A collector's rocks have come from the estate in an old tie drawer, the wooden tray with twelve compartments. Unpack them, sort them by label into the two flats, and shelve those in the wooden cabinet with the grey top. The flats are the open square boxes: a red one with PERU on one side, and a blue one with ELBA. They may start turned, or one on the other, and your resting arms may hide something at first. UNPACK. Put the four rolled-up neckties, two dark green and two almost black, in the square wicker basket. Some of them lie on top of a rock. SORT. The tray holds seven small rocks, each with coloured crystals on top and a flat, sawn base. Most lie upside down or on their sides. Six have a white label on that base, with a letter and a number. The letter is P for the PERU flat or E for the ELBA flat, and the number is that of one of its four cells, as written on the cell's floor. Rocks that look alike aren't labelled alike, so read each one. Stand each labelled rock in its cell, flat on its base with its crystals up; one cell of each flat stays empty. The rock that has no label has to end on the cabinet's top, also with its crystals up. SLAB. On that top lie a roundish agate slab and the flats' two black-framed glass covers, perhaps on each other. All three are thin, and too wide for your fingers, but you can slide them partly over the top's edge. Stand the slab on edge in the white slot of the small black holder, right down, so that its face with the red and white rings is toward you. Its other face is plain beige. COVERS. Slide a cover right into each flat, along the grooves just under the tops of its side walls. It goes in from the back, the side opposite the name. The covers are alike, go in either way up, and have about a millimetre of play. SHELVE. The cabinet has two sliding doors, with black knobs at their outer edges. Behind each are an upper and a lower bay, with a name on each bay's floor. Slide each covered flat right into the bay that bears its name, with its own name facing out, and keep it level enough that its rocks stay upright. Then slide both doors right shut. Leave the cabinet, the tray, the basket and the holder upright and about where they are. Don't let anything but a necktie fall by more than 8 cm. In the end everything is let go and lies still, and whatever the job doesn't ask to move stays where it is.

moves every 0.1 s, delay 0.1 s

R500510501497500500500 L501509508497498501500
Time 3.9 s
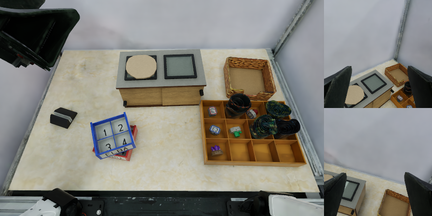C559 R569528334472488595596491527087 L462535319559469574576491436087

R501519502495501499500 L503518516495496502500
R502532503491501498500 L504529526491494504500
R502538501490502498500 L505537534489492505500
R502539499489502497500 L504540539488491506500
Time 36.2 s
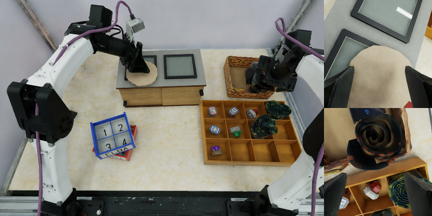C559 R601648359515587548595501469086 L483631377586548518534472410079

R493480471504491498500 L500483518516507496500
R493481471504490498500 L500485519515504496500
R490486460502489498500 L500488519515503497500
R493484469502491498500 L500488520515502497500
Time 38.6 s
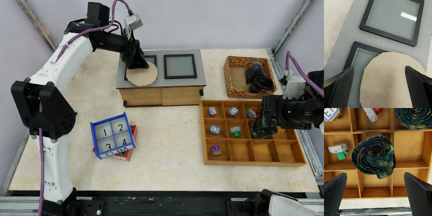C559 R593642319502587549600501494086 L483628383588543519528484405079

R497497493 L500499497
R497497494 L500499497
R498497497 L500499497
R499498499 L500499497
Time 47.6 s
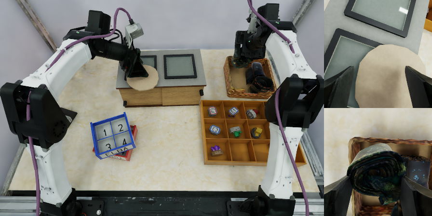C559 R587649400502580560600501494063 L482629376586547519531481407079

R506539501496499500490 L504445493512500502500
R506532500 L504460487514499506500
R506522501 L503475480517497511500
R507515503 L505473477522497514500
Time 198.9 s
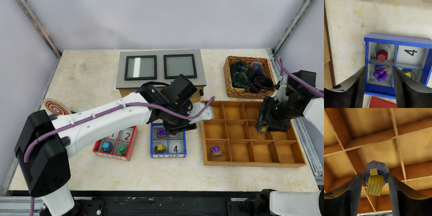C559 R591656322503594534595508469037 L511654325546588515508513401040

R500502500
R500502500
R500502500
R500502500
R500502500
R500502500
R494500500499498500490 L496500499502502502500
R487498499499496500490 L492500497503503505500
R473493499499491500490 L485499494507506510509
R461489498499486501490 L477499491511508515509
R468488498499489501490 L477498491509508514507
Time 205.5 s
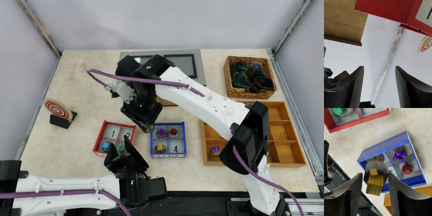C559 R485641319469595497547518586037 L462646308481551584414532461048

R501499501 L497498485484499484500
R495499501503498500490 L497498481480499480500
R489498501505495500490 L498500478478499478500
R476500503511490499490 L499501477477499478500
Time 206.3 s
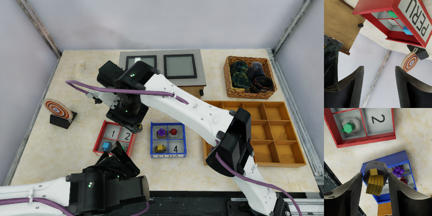C559 R471643318468595505531506595037 L458644299502577564426544450048

R480518510514489497490 L508498483482498482500
R483515513513491499490 L507498485484498483500
R481515513513492500490 L507496486485497483500
R480517510511492500490 L508494487487498484500
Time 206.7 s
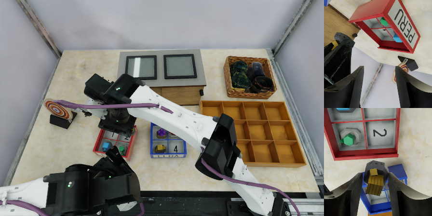C559 R466648319470595511520495598037 L457644295512584554431546444048

R483515508509494499490 L509495489488498487500
R486513507508495500490 L510495489488498486500
R488509508508496500490 L510494489488497485500
R489506509508497501490 L510492488487498484500
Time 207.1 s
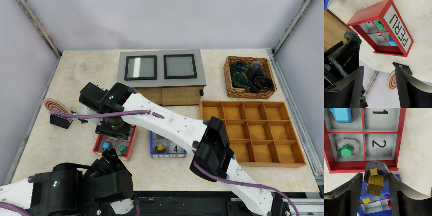C559 R463652319471595513515491598037 L456644293516586548433545441048

R490507508507497501490 L510491488487498483500
R491508506506498500490 L511491490488498485500
R493508505504498500490 L512492489489498485500
R496508505504499500490 L512491489489499485500
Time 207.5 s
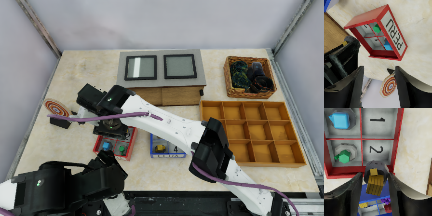C559 R461653320470594516513488598037 L455643291523588542439547436048

R497505505503500500490 L512492490490499487500
R497503505503500501490 L512491493492499489500
R498502504503500500490 L513492494494499491500
R498502504503500500490 L513491496495499491500
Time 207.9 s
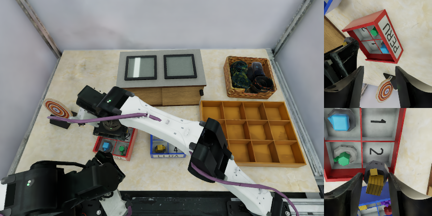C559 R460654320470594516512487598037 L455644290527589538440546434048

R499502504 L513491497495499491500
R500503502 L513491497496499491500
R500503501 L512492498497499492500
L509495498498499494500
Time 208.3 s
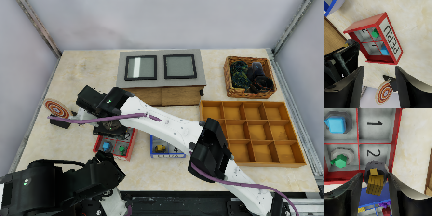C559 R460655321470594518512485598037 L456642289530588536443547433048

L507497499499499496500
R499498499 L505498500
R500498500 L503499501
L502499501
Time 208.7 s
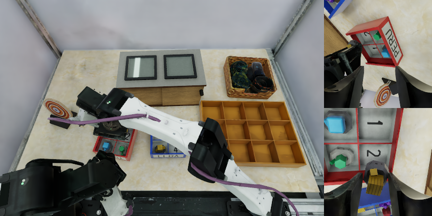C559 R460655321470594518512485598037 L458641289532588535445548431048

hold
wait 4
R497506502501500501490
R495513505501500502490
R496526506
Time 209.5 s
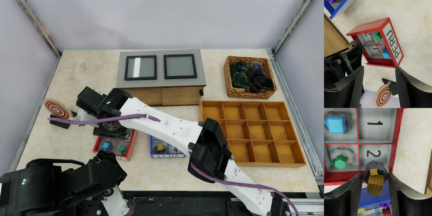C559 R459656321470593518512485598037 L458641289533588535445548431048

R499535507
R500532507
R499522508501500502490
R496509508502500503490
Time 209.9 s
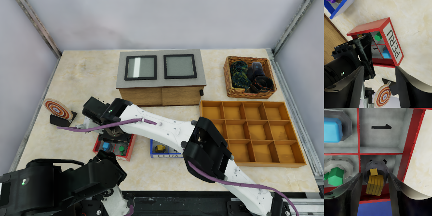C559 R461668321473595518511485598037 L458641289533588535445548431048

R498505507
R501504505
R503504503
R502500504
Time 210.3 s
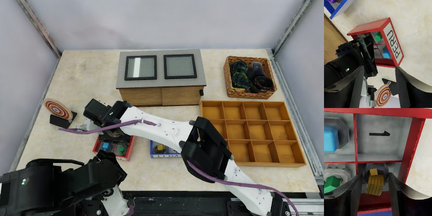C559 R459669321471594519510483598037 L458641289533588535445548431048

R502500503
R503500503
R503500503
R503499503499501500514
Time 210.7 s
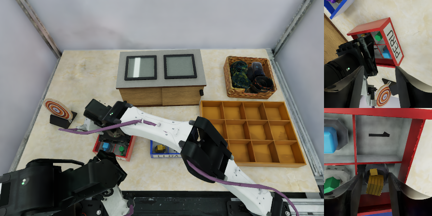C559 R460670322471594519511484598037 L458641289533588535445548431048

R501496503500501501506
R500496501
R500496499
R500497499
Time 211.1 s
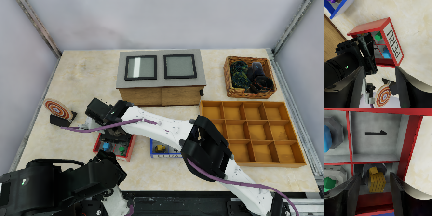C559 R460670323471594519511484598042 L458641289533588535445548431048

R500497499
R500497499
R500497499
R500496499500500500500
R501492498499500499500
R503488496
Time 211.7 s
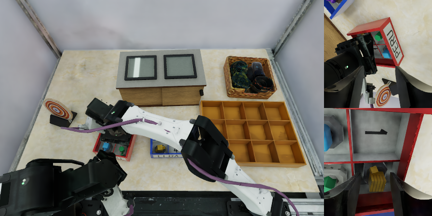C559 R461670322471594519511484598042 L458641289533588535445548431048

R503476494
R502464492
R501452494500500501500
R502445496501501503500
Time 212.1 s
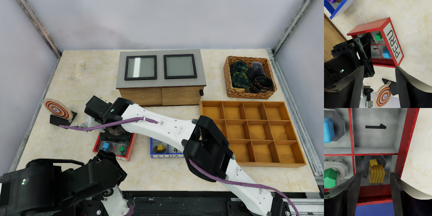C559 R461663322471594519511484598042 L458641289533588535445548431048

R516454499502505504500
R528465500503509505500
R540481504505514507500
R540489513509519511500
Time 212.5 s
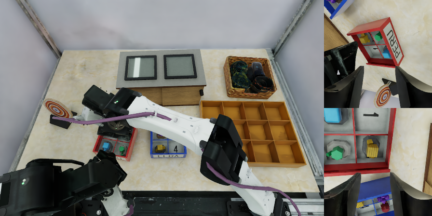C559 R468650319468592521515483597042 L458641289533588535445548431048

R536494524512522515460 L500501499499501500500
R532494529514524517460 L501501499
R528492530515524519471 L502498506497499497500
R528491530515524519500 L503494514496498495500
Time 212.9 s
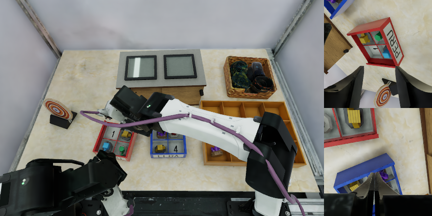C559 R484649322464586536535477591000 L458641289533588535445548431048

R526490529515523518500 L507489527493496491538
R524489528514523517500 L513485535492497487538
R517491525512519515500 L518486532492500486527
R519493523511518514500 L522486533492503484500
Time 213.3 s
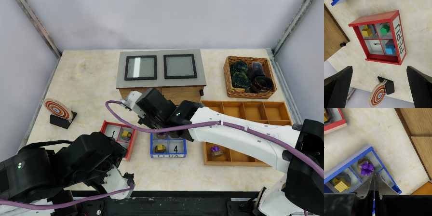C559 R495647326461576552555474579000 L456638299534588533459545421086

R522494523511518513500 L525485533491504482500
R522495521510517512500 L523485533492503482500
R524494521511518512500 L524484535492502481500
R524492522511518513500 L524484535492502480500
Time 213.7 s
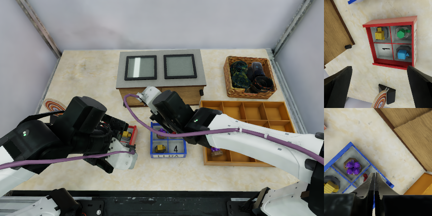C559 R503646330462567563568474568000 L460636310542587525467540415086

R523494520510517512500 L521484532493501481500
R526493521510518512500 L522482535494500480500
R527492522511519513500 L522483535493499480500
R524494519510517511500 L520485532493499481500
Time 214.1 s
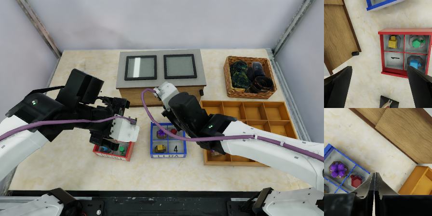C559 R512646332466558574579476556000 L464633321553582520477537410086

R526493520510518512500 L519485535492498481500
R527492520510518513500 L519484535491497480500
R526493519510517512500 L517484532491497481500
R529493519510518512500 L517486533490496480500
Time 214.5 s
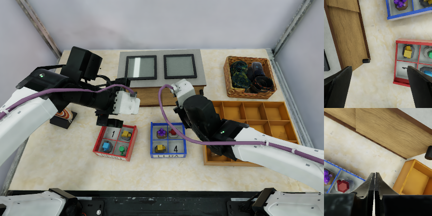C559 R522645336473548583590481540000 L468629335564575516487531406086

R529492520511518513500 L517486533489496479500
R526493518510516512500 L516486530490496481500
R529493518510517512500 L516487533489495480500
R530491518511518513500 L516487533488495479500
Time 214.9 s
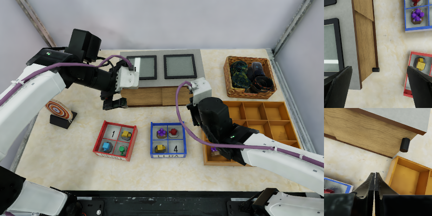C559 R530644338480540589595486528000 L471628345571569514496524403086

R527492517510516512500 L515486530490495481500
R527493518509516511500 L515487533489495480500
R525494519509515511500 L515486533488494479500
R520495517508513510500 L514485531490495480500
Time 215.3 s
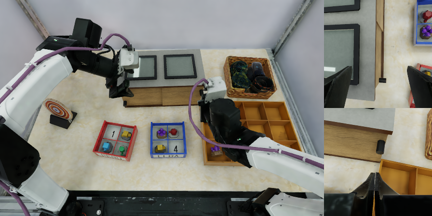C559 R538642342489531594599494514000 L475626356579559513505515401086

R514501519507510508500 L513487534489494480500
R507506521505507506500 L513487535488495479500
R503509520503505504500 L513486532490496481500
R501514520501503502500 L512488534489495480500
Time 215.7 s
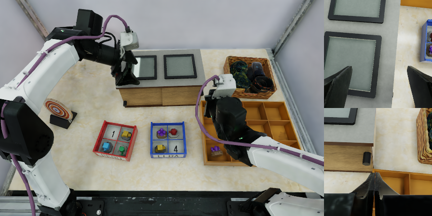C559 R542642346495526597600499506000 L479625368586549514514504401086

R498512520 L512488534488495480500
R496509520 L511486531490496481500
R495506522 L509489531492497483500
R493501523 L506492525493498485500
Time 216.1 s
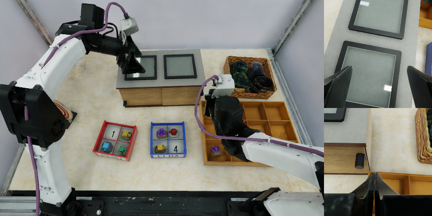C559 R543647349496527596600498504000 L482625378591539516521491403086

R493497524502500502500 L505492524495499487500
R493497520 L503492515496500490500
R494499516 L501495512498501492500
R495501514 L500496508498501494500
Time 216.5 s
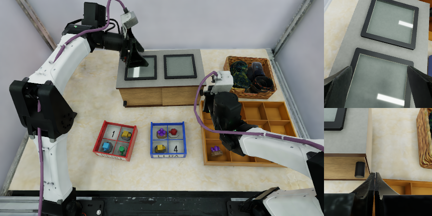C559 R543646352496526596600500504000 L484626385593534517523485404086

R496503514 L499497509500502495500
R496502514 L498500509500502495500
R496501514 L498501507499502496500
R495500513 L497501505499502496500
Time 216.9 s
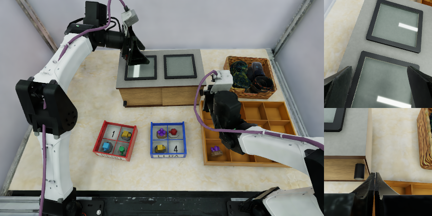C559 R543647353496527596600500505000 L484627388593532517523485404086

R495500512 L497500505499502496500
R495500511 L497500504499502496500
R495500511 L497499501498502496500
R495500511 L497498499498502497500
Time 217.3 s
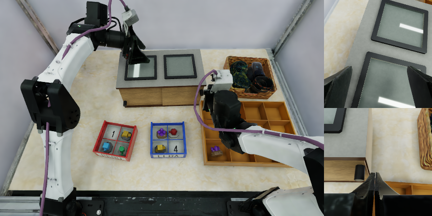C559 R542646354496527596600500505000 L484628391593532518523487404086

R496500509 L497497497498502497500
R498500505 L497496497498502497500
R500499502 L497498496498502497500
L497498496498502497500
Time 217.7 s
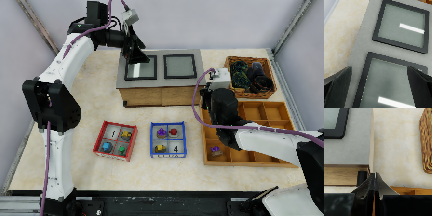C559 R541647356496526597600500504000 L484627391593532517523486404086

L497499497498502497500
L498499498499501498500
L500500498
L501501499
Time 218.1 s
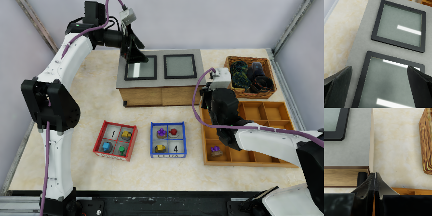C559 R542646356496525597600500504000 L483627390594530516521485404086

L501501499
L501502499
L501502500
hold
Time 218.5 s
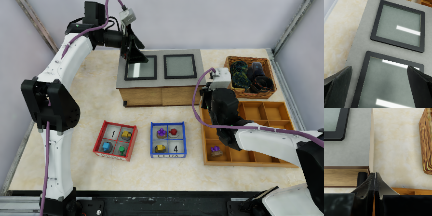C559 R542646356496525597600500504000 L483628390594530515521483404086

L501498500
L501497500
L501497500
L501495500
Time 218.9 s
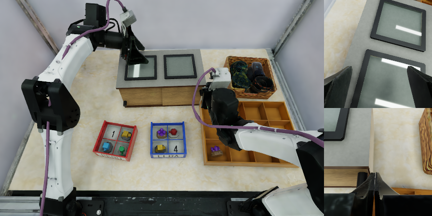C559 R542646356496525597600500504000 L483629390594530515521483404086

L501494500
L501495500
R497501500500501499500 L501495500
R495501500500502499500 L500495500
R487501499500503499500 L500495500
R481501498500504499500 L500495500
R470501496499503499500 L500495500
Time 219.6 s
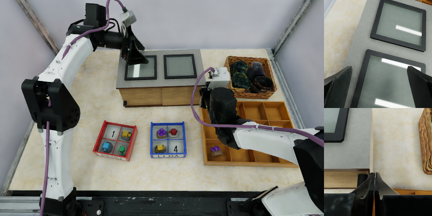C559 R540647357498525597600499503000 L483628390594530515521483404086

R465502496499503500500 L499495500
R460502495499503500500 L499496501
R457503495499503500500 L499497501
R455503494499503500500
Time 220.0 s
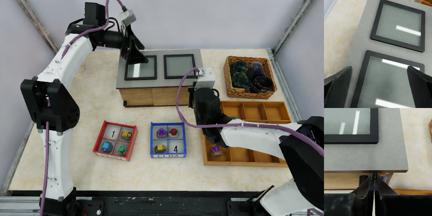C559 R527646357498525597600498502000 L483627390594529516521484404086

R455503494498502501500
R457503494498502501500
R457503493498502501500
R461503493 L500502502
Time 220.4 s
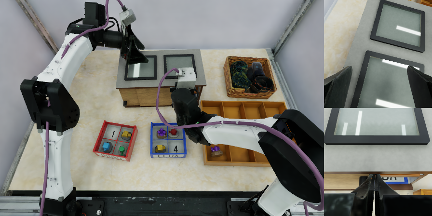C559 R513646357497525597600499503000 L483627390594529516521484404086

R464503493 L500506503501500500500
R474503493 L500511502
R481502494499501500500 L500516503501499500500
R490503494 L500521501
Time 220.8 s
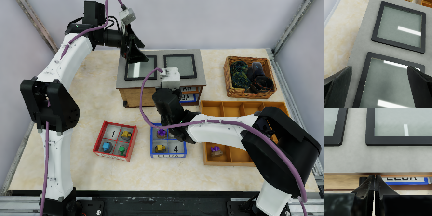C559 R503646357499525597600499502000 L483627391594529517521486403086

R492503494 L500522499
R491502494 L500517500499499500500
R491502494 L500512499
R496501491 L500508499
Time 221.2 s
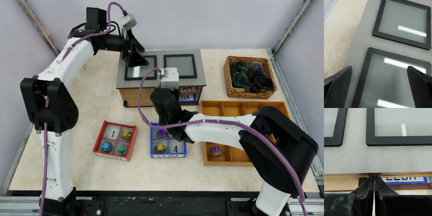C559 R504646357500525597600498501000 L483631391594529517522486403086

R501500488 L500507498
R506499479 L500507497
R511498469499497501500 L500508495498500500500
R511496462498492499500 L501508492497501500500
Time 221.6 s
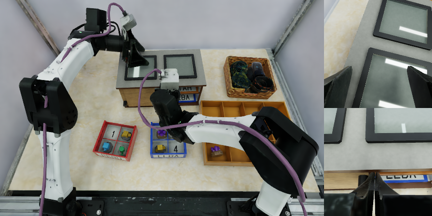C559 R504648354499527596600497502000 L483632390594529517522486404086

R509492462498488499500 L502506491497501500500
R504494465497482497518 L502503489
R501501466495477494518 L502502487
R498507466494473491516 L503501486
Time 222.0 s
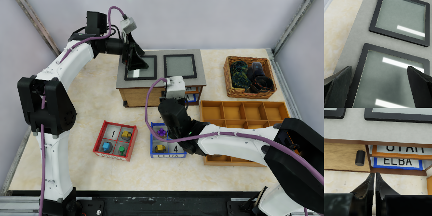C559 R506645344484529594598498518017 L483633387594529517522483404086

R497510465493471490500 L504501487
R498512464493470489500 L504502485
R499514463493470488500 L505503484
R501515464493470488500 L505504485
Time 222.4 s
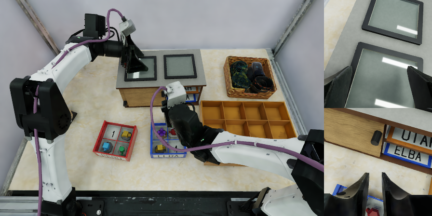C559 R504646336463535586591495541017 L483633383594529517522484404086

R502516464493470487500 L504504485
R503517463493470487500 L504504486
R503517462492469488500 L503504486
R504518461492469488500 L504505486
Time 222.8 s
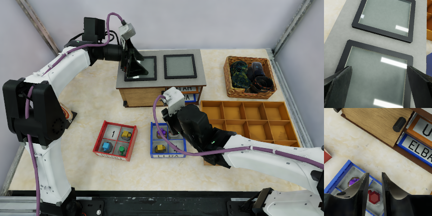C559 R503647329445543572577491563017 L483633379594529517522484404086

R504519460492469488500 L504505486499501500500
R504520458492469488500 L504505486
R504521456492468488500 L503505486
R505520457492468488500 L503505486
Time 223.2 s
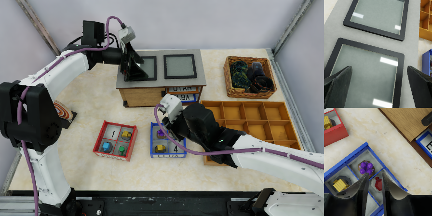C559 R503649321433552553557491582017 L483633375594529516522483404086

R506517457493468489500 L503505486
R504513458493469490500 L504505488
R503507462494470492500 L504506490
R501501471496476495500 L503507494498501500500
